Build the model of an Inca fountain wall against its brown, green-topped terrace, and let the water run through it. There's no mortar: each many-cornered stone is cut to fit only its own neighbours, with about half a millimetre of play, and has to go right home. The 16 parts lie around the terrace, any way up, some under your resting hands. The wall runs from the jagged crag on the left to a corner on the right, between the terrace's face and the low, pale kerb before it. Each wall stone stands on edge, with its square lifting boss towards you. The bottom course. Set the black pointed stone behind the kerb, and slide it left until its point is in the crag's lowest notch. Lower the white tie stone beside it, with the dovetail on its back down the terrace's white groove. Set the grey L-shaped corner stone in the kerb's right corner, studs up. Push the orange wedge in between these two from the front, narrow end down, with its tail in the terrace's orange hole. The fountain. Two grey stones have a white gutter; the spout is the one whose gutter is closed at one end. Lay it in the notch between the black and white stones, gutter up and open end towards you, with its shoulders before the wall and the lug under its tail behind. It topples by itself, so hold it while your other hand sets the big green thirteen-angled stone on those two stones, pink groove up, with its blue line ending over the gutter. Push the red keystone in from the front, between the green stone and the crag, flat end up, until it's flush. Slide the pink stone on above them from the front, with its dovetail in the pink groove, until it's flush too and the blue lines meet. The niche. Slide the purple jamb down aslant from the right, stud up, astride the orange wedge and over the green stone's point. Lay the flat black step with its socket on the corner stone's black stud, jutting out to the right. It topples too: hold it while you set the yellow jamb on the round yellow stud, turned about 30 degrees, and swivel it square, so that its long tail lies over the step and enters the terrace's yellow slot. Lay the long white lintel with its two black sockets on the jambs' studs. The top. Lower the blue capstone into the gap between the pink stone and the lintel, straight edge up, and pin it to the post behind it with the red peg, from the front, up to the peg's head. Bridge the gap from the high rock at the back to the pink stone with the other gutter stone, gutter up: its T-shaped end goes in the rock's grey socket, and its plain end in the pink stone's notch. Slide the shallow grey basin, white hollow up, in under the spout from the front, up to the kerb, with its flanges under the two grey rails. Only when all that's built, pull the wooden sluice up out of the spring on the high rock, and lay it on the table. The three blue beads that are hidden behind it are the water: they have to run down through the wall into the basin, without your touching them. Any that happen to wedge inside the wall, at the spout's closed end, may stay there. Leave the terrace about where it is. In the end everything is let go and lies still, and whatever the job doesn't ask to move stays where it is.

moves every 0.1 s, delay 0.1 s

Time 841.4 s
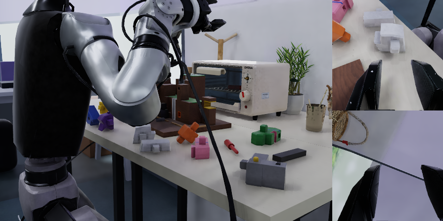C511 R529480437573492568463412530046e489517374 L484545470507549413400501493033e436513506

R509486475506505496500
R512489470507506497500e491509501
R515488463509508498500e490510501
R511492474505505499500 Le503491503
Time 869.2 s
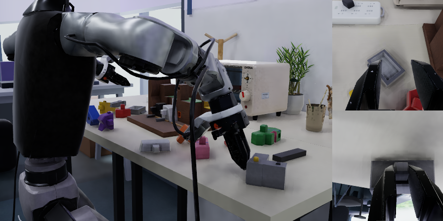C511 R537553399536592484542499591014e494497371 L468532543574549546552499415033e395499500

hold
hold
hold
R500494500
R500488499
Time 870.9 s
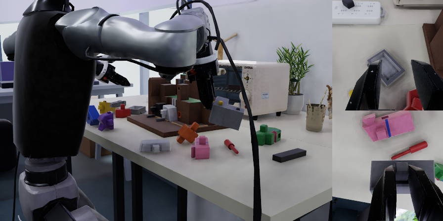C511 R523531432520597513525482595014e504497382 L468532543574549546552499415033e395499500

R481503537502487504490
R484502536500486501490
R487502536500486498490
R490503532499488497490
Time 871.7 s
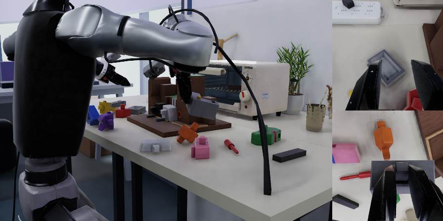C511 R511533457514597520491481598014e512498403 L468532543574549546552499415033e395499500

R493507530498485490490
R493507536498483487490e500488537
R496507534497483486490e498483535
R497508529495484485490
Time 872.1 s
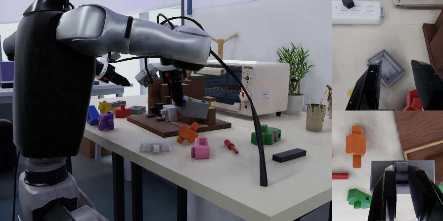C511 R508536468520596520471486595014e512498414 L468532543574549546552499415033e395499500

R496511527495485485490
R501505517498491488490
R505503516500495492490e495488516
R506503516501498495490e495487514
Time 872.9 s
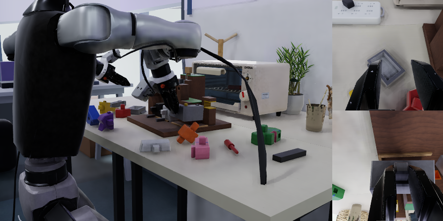C511 R506544479530594518452498588014e509494428 L468532543574549546552499415033e395499500

R504498512501499496490
R503499512501499496490e495492510
R504498512502499496490e495491509
R503497510502499497490
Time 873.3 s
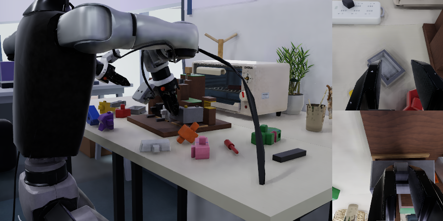C511 R506546482532593518451500587014e508494430 L468532543574549546552499415033e395499500

R502497506
R502494505
R502493505
R502493505
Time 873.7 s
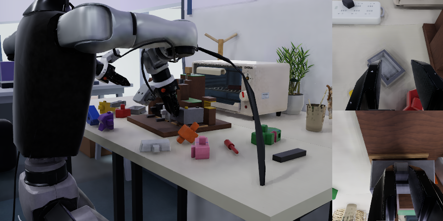C511 R507547482532593519451500587014e507493431 L468532543574549546552499415033e395499500

R502493505
R501495504
R501497502
R500498502
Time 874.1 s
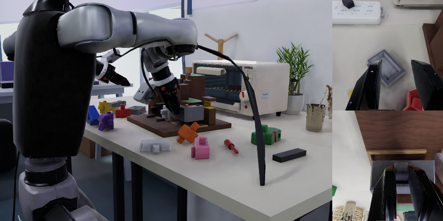C511 R507545483534592520450499587014e507493432 L468532543574549546552499415033e395499500

hold
hold
hold
hold
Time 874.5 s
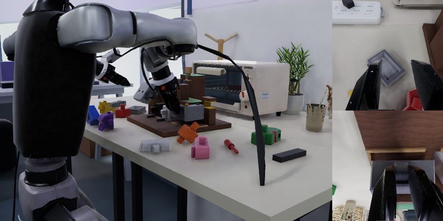C511 R507545484534592520450499587014e507492432 L468532543574549546552499415033e395499500

R501502501
R503505501
R503506501
R503508500
R503509500
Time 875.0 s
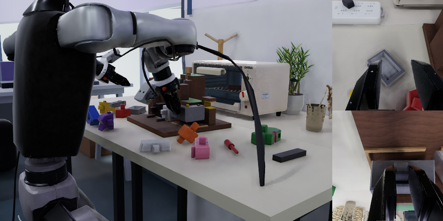C511 R508546484534592520451499587014e507493432 L468532543574549546552499415033e395499500

R503508500
R503508500
R502508499
R503507498499501499490
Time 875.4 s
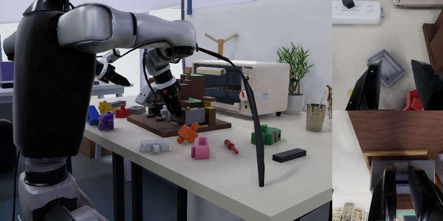C511 R508548485533592520450499587014e507494432 L468532543574549546552499415033e395499500

R503505497
R503503496
R504503495
R504504496
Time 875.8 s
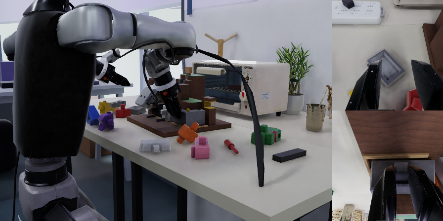C511 R508549485533592520451499587014e506494432 L468532543574549546552499415033e395499500

R504505496
R503504497
R503503497
R503502498
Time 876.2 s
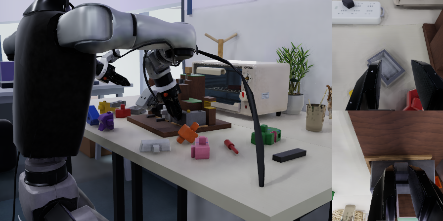C511 R509549484534592520451499587014e507495432 L468532543574549546552499415033e395499500

R503502498
R503502498
R502502498
R502501498
R502501499
R501501499
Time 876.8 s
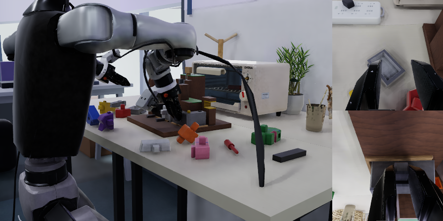C511 R509550484534592520451499587014e507495432 L468532543574549546552499415033e395499500

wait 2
R501501498498501500490
R501502497
R501502497
R501502497
R501502497
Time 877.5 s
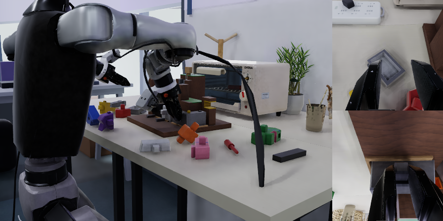C511 R509550484534592520451500587014e507495432 L468532543574549546552499415033e395499500

R501502497
R501502497
R501501497
R501501497
R501502497
R500500500500500500490
R498499502
R498499502500499500520
R499499502500500500520
R497499502501499501515
R496499501
R495499501
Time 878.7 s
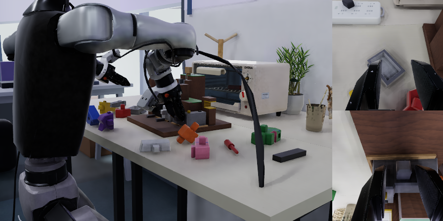C511 R510550484535592519452500588032e507495432 L468532543574549546552499415033e395499500

R497499501
R497499502
R497499502
R497499502
R496495500
R495492499
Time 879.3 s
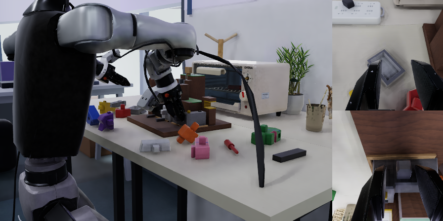C511 R509549484534592520451499587032e507494432 L468532543574549546552499415033e395499500

R491478496
R488467493
R490473493500506506500
R492487495500511512500
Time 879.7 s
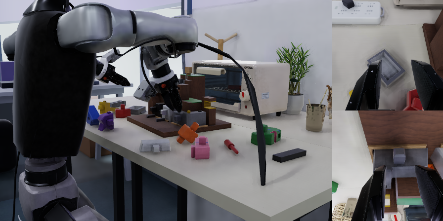C511 R507542483534592521451499587032e508491431 L468532543574549546552499415033e395499500

R498496495501516515500
R501498495501517516500
R502498493501518516500e504497492
R501498493501517517500e504496491
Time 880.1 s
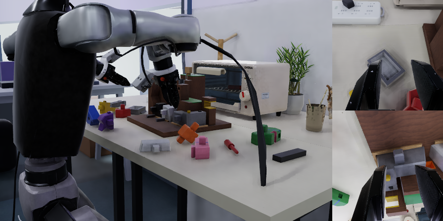C511 R505540481522596517466491594032e509491429 L468532543574549546552499415033e395499500

R503499491501517517500
R503500490501517516500
R503499489502517516500
R503498489502517517500
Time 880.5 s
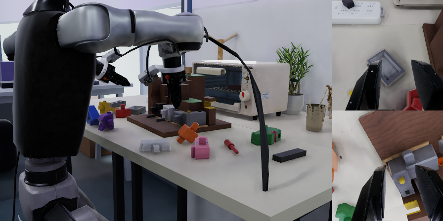C511 R507539478507599515488486598032e510491425 L468532543574549546552499415033e395499500

R503499488502517517500
R503499489502516517500
R505499488502517516500
R505499488502516516500
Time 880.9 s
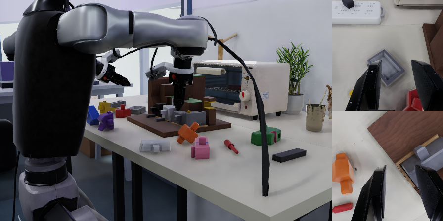C511 R509539473491598517511484598032e512492419 L468532543574549546552499415033e395499500

R505499487502516517500
R505499486502516517500
R505498486502517517500e502500481
R506498486502517516500e501499481
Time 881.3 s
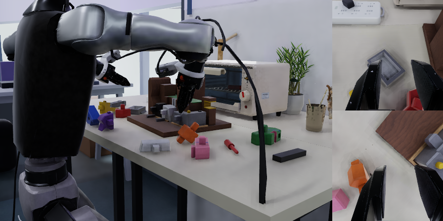C511 R511540468477595522533487593032e513494412 L468532543574549546552499415033e395499500

R505500485502516517500
R505502484502516517500
R506500485502516517500
R506498487503516516500
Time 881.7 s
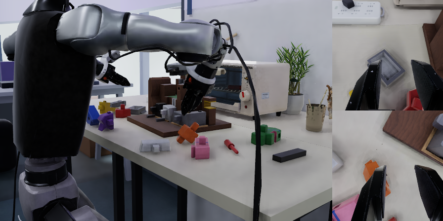C511 R514540462465589529553494584032e513495406 L468532543574549546552499415033e395499500

R506499487503516517500
R506499486503516517500
R507498487502516517500
R507498487502516516500
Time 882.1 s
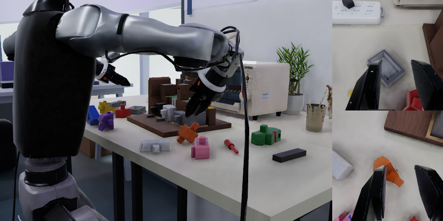C511 R516541457456581539569503572032e512497400 L468532543574549546552499415033e395499500

R506499487502517516500
R506499487502517517500
R506499488503517517500
R507499489503517517500
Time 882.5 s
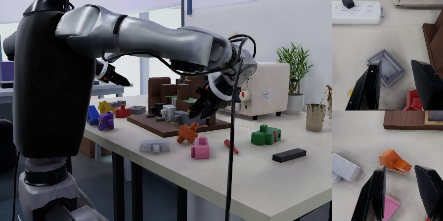C511 R518542452450572549580516557032e510499396 L468532543574549546552499415033e395499500

R506499489502517516500
R506498490502516516500
R504498493502511511500
R503498495502511511500
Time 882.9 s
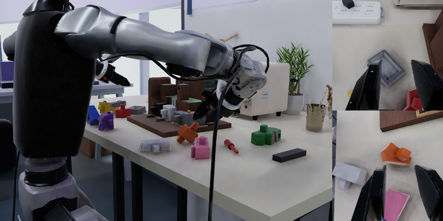C511 R521542449449562560586530542032e509500393 L468532543574549546552499415033e395499500

R504499494502512512500
R503499495501511511500
R504499495501512512500
R503500494502514514500
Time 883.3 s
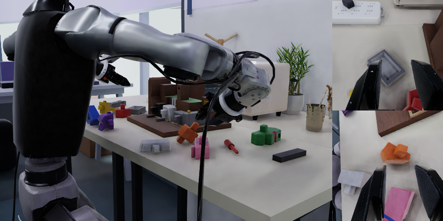C511 R522542447450555567586539532032e508502391 L468532543574549546552499415033e395499500

R503501495502517516500
R504500496502518516500
R503498499502517516500
R502499500502517516500
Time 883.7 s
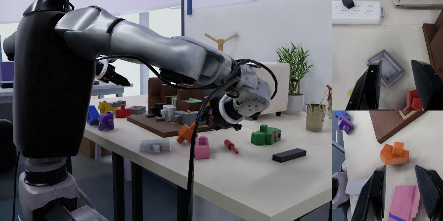C511 R523543446456544578582556515032e507503389 L468532543574549546552499415033e395499500

R501498500502512511500
R501498499501506506500
R500498499
hold
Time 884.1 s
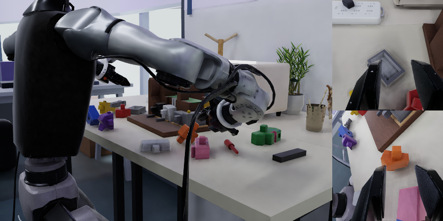C511 R523543446460540583578562508032e506504388 L468532543574549546552499415033e395499500

hold
hold
hold
hold
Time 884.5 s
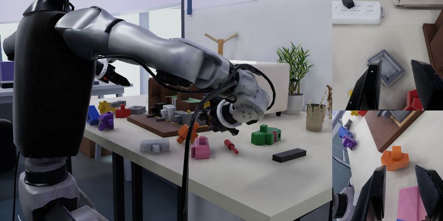C511 R523543446460539583578563508032e506504387 L468532543574549546552499415033e395499500

hold
hold
R495504507
R492507513
R491508514
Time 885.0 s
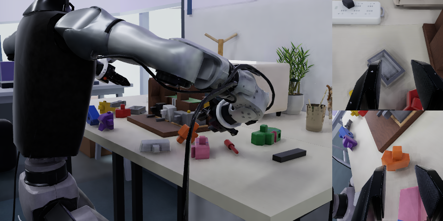C511 R522543446460539583577563508032e506504388 L468532543574549546552499415033e395499500

R492507514
R493506513
R494505513
R494504511
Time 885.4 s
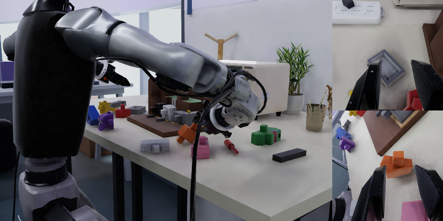C511 R520546451460539583577563507032e506506389 L468532543574549546552499415033e395499500

R496503507
R496503507
R496504508
R495504509
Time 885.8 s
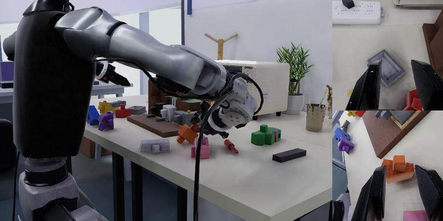C511 R519547453460539583577563507032e506506389 L468532543574549546552499415033e395499500

R496503507
R496502505
R497502504
R497501503
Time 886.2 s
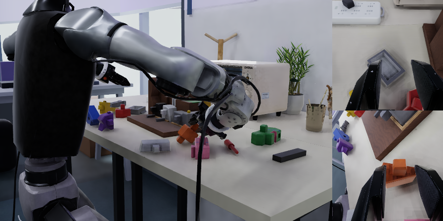C511 R518547454460539583577563507032e506507390 L468532543574549546552499415033e395499500

R498501503
R498501502
R498501502
hold
R499500501500500500473
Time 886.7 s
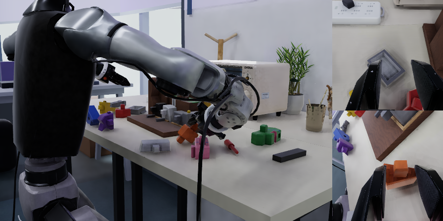C511 R518548455460539583577563507032e506507390 L468532543574549546552499415033e395499500

R500500501501500500473
R500500501501500500485
R501500500500500500493
R500500499500500500493
